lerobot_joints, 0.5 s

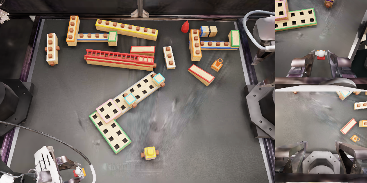R joints 4 -43 29 -2 86 3, -4 -278 287, -1 31 -95, 100 2 -1, 54. L joints -51 6 34 37 46 75, -211 167 77, 17 -46 -87, -89 -45 6, 28. Camera -254 2 729, 41 0 -91, 1 -100 0
{"right_j1.pos": 4.3, "right_j2.pos": -42.6, "right_j3.pos": 29.1, "right_j4.pos": -1.7, "right_j5.pos": 86.2, "right_j6.pos": 3.3, "right_grip.pos": 79, "left_j1.pos": -50.9, "left_j2.pos": 6.1, "left_j3.pos": 34.0, "left_j4.pos": 37.0, "left_j5.pos": 45.7, "left_j6.pos": 74.8, "left_grip.pos": 41}

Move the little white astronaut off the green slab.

{"right_j1.pos": 4.3, "right_j2.pos": -42.6, "right_j3.pos": 29.1, "right_j4.pos": -1.7, "right_j5.pos": 86.2, "right_j6.pos": 3.3, "right_grip.pos": 78, "left_j1.pos": -51.7, "left_j2.pos": 9.8, "left_j3.pos": 36.5, "left_j4.pos": 41.5, "left_j5.pos": 41.5, "left_j6.pos": 75.4, "left_grip.pos": 0}
